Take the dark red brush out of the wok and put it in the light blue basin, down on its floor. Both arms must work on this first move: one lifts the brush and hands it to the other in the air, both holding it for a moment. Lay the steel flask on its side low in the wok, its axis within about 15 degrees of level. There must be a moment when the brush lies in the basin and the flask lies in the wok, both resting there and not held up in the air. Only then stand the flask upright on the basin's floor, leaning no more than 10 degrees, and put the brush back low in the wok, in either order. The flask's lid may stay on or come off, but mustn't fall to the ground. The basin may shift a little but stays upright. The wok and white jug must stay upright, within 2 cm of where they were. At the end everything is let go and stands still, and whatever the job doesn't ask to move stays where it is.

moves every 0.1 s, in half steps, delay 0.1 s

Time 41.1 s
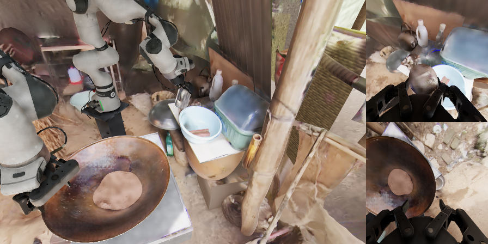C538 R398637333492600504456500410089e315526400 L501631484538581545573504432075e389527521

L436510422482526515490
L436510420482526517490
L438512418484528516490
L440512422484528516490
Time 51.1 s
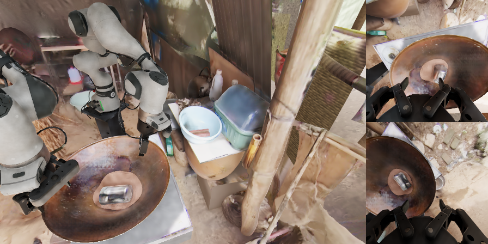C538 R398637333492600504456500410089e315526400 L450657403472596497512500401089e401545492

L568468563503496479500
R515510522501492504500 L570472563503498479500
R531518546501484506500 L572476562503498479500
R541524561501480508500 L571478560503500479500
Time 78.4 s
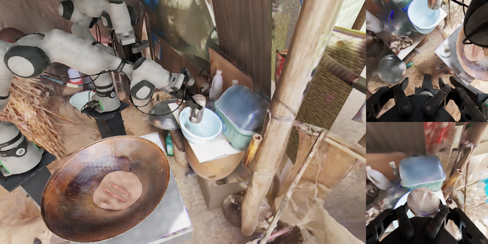C538 R519632456574565517519503402082e365559425 L433618505513599494456500410089e338555593

R566542577495492482490
R556562563496494484490
R546576550496496484490 L505500503
R538580539496498486490 L502500502
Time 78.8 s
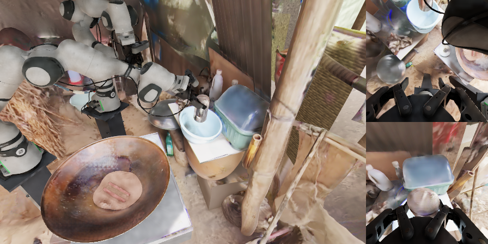C538 R525639464575563519522503403082e370569428 L433619505512599493456499410089e339555594

R531586530496498486490 L502500502
R524588525496498486490
R522584523496498486490
R517578522496498488490
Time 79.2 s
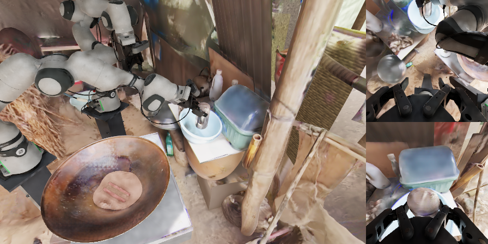C538 R527653466576562519522503403082e374580430 L433619505513599494457500410089e339555594

R516568524496498488490
R516554524496498488490 Le509504509
R514542526496496488490 Le511504508
R514532526496496488490
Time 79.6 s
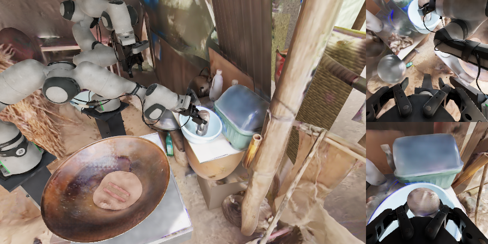C538 R528665465576562519522502402082e376588430 L433619505513599494457500410089e340555594

R512524527496496488490
R510518525496496488490
R510516525496496488490
R508516525497496490490
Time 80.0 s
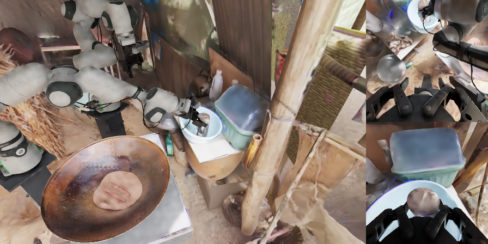C538 R528669465576562519522502402082e377592430 L433619505513599494457500410089e341555595

R508518525497496490490
R508518525497496490490
R506514525497496490490
R506510525497496490490
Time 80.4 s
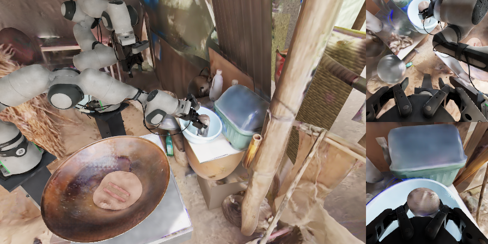C538 R528672465576562518522502402082e377594430 L433619505513599494457500410089e341556595

R506504525497496490490
R504502526497496490490
R504502526497496490490
R504502526497496490490
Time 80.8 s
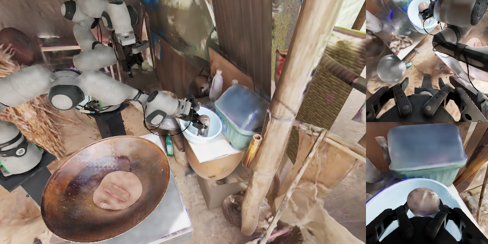C538 R529672466576562519522502402082e378596431 L433619505513599494457500410089e341556595

R503502522499498492490
R502502514499498494490
R503502506
hold
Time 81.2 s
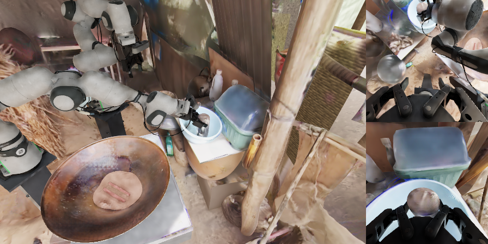C538 R529672469579559519524500403082e378598432 L433619505513599494457500410089e341556595

R501502496
R499502494
R497502496
R497502496
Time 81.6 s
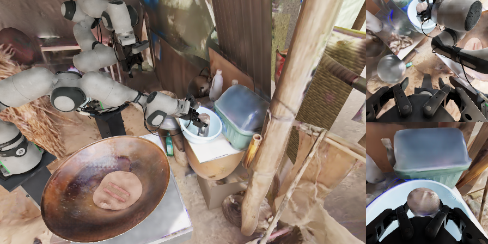C538 R529672469579558519524500403082e378598432 L433619505513599494457500410089e341556595

R497502496
R497502496
R497502496
R497502496
R497502496
R497502496
R497502496
R497502496
R498502498
R498502498
R496502501
R496502501
R496502501
R496502501500500502514
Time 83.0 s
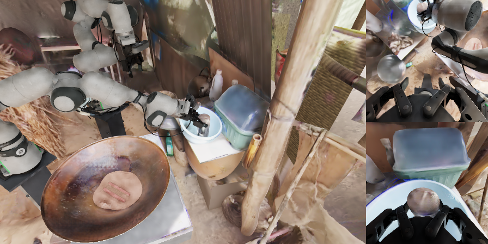C538 R529672468579558519524500403082e378598432 L433619505513599494457500410089e341556595

R496502501500500502507
R496502501500500502507
hold
R482476499
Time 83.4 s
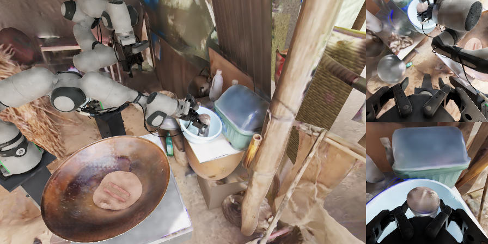C538 R529673468579559519523500403089e378598432 L433619505513599494457500410089e341556595

R463454495
R448428491
R436412489
R432396488
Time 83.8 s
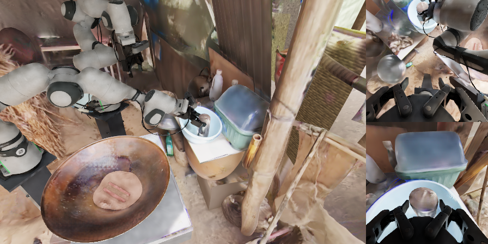C538 R526668468579558519523500403089e376590431 L433619505513599494457500410089e341556595

R427386486
R427376484
R429370482
R443406486
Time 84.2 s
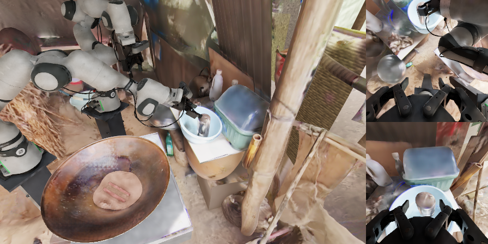C538 R520651466579558519524500403089e371573430 L433619505513599494457500410089e341556595

R458446488
R471484492
R483504494
R493506497
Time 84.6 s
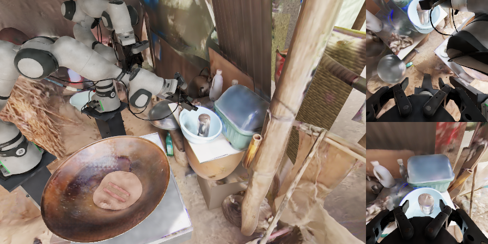C538 R514641465579559519524500403089e366562429 L433619505513599494457500410089e341555595

hold
R504494499
R504492499
R504492499
R504494499
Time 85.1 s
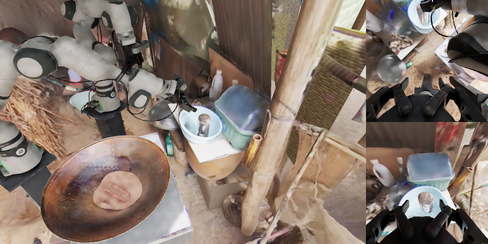C538 R513642465578559519524500403089e366561429 L433619505513599494457500410089e341555595

R504496499
hold
hold
hold
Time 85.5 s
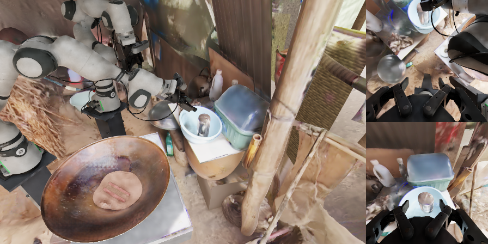C538 R513642465578559519524500403089e365561428 L433619505513599494457500410089e341555595

hold
hold
hold
hold
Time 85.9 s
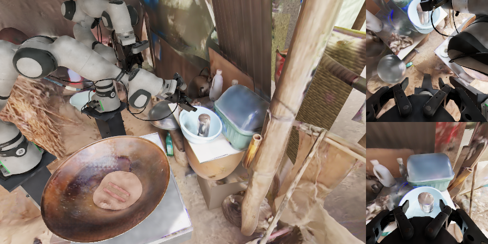C538 R513642465578559519524500403089e365561428 L433619505513599494457500410089e341555595

hold
hold
hold
hold
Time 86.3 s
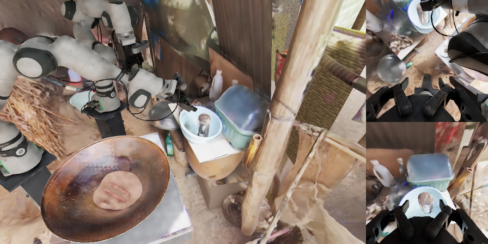C538 R513642465578559519524501403089e365561428 L433619505513599494457500410089e341555595

hold
hold
hold
hold
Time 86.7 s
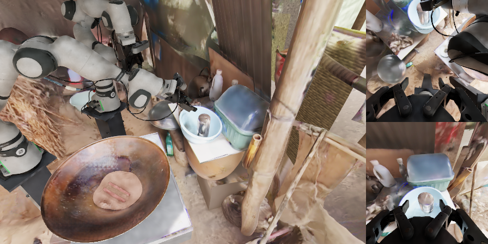C538 R513642465578559519523501403089e365561428 L433619505513599494457500410089e341555595

done
